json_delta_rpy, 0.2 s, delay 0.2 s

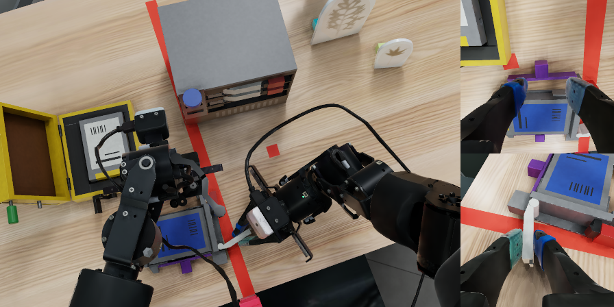R 173 -30 14, -18 84 -51, 98 21 1, 8. L 286 42 53, 10 -2 -99, -14 -99 1, 38. Camera 137 -2 817, 21 -8 -98, -35 -94 0

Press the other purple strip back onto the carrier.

{"right": {"grip": 0.00}, "left": {"position": {"x": 1.6, "y": 0.8, "z": -10.3}, "rotation": {"roll": 0.2, "pitch": -0.3, "yaw": 0.9}}}
